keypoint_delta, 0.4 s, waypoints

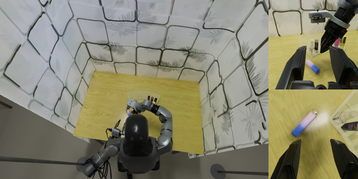R -19 1092 399, -37 90 22, 52 0 86, 44. L -97 1020 284, 39 -3 92, 92 1 -39, 34. Camera 1177, -1 88 47, 100 2 0

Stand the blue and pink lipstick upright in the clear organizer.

R429530511523510536575510494 L500500500504500498496500502
